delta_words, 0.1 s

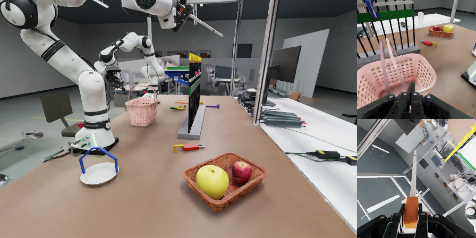R 16 -252 958, 36 -15 92, -57 75 34, 25. L -419 187 1278, 72 50 -48, -56 0 -83, 0. Camera 454, 0 32 95, 100 0 0

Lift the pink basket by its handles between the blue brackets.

R left 8 down 10 near 16 tipnear 5 tipright 10 close 24 L right 0
